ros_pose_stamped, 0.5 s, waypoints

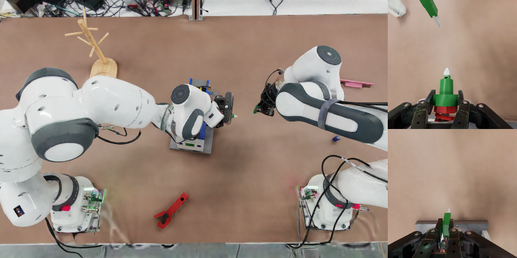R 301 -234 216, 4 25 -97, -99 14 0, 12. L 317 -116 102, 15 -53 -83, -96 12 -26, 40. Camera -86 22 1039, 34 0 -94, -1 -100 0
right_pose: {position: {x: 0.3006, y: -0.2343, z: 0.2163}, orientation: {x: -0.651, y: 0.748, z: 0.084, w: 0.099}}
right_gripper: {position: 0.0120}
left_pose: {position: {x: 0.3171, y: -0.1160, z: 0.1020}, orientation: {x: 0.605, y: -0.741, z: 0.267, w: 0.114}}
left_gripper: {position: 0.0400}

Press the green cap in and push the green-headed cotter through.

right_pose: {position: {x: 0.3006, y: -0.2343, z: 0.2164}, orientation: {x: -0.651, y: 0.748, z: 0.084, w: 0.098}}
right_gripper: {position: 0.0003}
left_pose: {position: {x: 0.3125, y: -0.1369, z: 0.1011}, orientation: {x: 0.615, y: -0.733, z: 0.262, w: 0.124}}
left_gripper: {position: 0.0000}
